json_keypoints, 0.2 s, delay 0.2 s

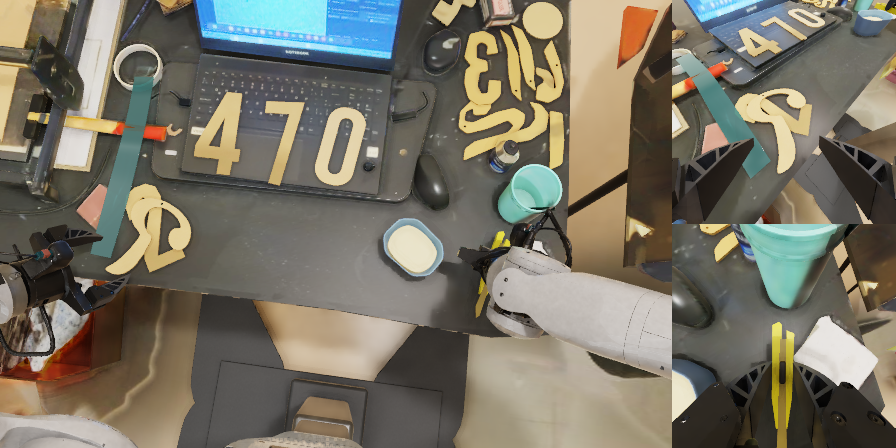R 342 -254 43, 32 -9 -94, -25 -97 0, 23. L 261 387 67, 46 -44 -77, -69 -72 0, 90. Camera 157 -7 998, 22 3 -97, 14 -99 0
{"right": {"points": [303.1, -243.3, 156.0, 347.1, -232.7, 42.8, 336.2, -274.4, 42.9]}, "left": {"points": [205.0, 440.3, 158.7, 223.0, 347.3, 66.9, 298.6, 426.5, 66.8]}}

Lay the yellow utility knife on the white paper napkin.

{"right": {"points": [305.5, -309.4, 151.7, 345.9, -320.7, 38.8, 336.0, -338.1, 38.8]}, "left": {"points": [205.2, 440.3, 158.8, 222.8, 347.3, 66.9, 298.8, 426.5, 66.8]}}
